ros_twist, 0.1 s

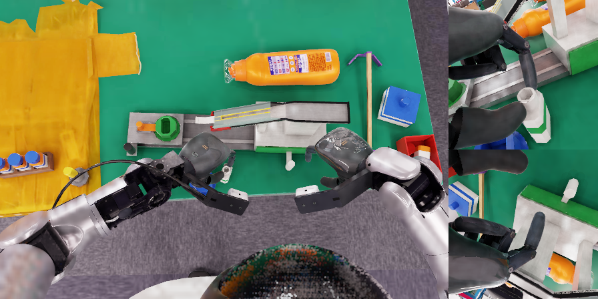R 314 -193 138, -4 22 -97, 84 53 9, 45, tips 26 117 127, 35 132 154, 23 95 76, -2 102 77, -25 106 74. L 327 5 59, -7 -27 -96, -80 58 -11, 16, tips 43 -132 95, 47 -126 144, 20 -97 66, 0 -104 68, -17 -108 66. Camera 145 9 985, 24 0 -97, -1 -100 0

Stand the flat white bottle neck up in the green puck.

right_twist: {linear: {x: 0.000, y: 0.000, z: 0.000}, angular: {x: 0.00, y: 0.00, z: 0.00}}
right_gripper: {position: 0.050}
right_thumb: {thumb_x: 0.000, thumb_y: 0.000, thumb_z: 0.000}
right_index: {index_x: 0.000, index_y: 0.000, index_z: 0.000}
right_middle: {middle_x: 0.000, middle_y: 0.000, middle_z: 0.000}
right_ring: {ring_x: 0.000, ring_y: 0.000, ring_z: 0.000}
right_little: {little_x: 0.000, little_y: 0.000, little_z: 0.000}
left_twist: {linear: {x: 0.004, y: 0.005, z: 0.061}, angular: {x: -0.03, y: -0.04, z: 0.04}}
left_gripper: {position: 0.012}
left_thumb: {thumb_x: 0.000, thumb_y: 0.000, thumb_z: 0.000}
left_index: {index_x: 0.000, index_y: 0.000, index_z: 0.000}
left_middle: {middle_x: 0.000, middle_y: 0.000, middle_z: 0.000}
left_ring: {ring_x: 0.000, ring_y: 0.000, ring_z: 0.000}
left_little: {little_x: 0.000, little_y: 0.000, little_z: 0.000}
